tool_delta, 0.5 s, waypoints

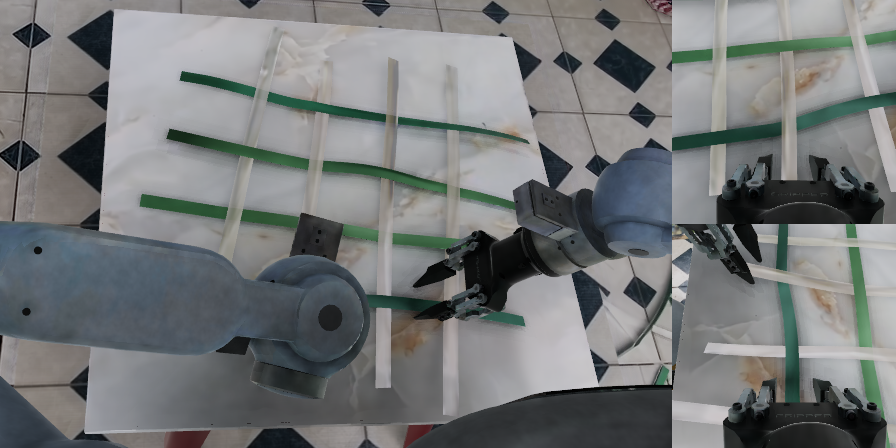R 263 842 405, -50 87 1, 1 0 100, 40. L 102 836 351, 7 94 35, 98 0 -20, 40. Camera 862, 16 85 50, 98 -19 0

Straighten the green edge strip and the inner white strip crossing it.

R497499505500500500467 L497501506500501499466
